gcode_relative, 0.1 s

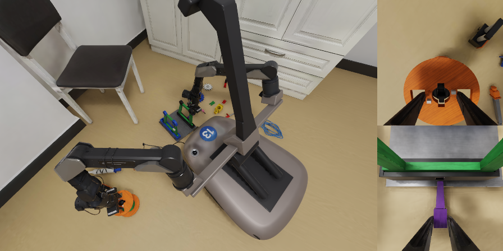R 331 -142 33, 0 9 -100, 100 -7 -1, 21. L 139 608 139, -7 -14 -99, 90 -43 -1, 52. Camera -182 429 1061, 38 -38 -85, -71 -71 0

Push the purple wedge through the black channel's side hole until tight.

T1 G91 G1 X0.0 Y0.0 Z0.0 A0.0 B0.0 C0.0 S0.0
T2 G91 G1 X-0.3 Y-0.5 Z-1.4 A0.0 B0.0 C0.0 S10.2
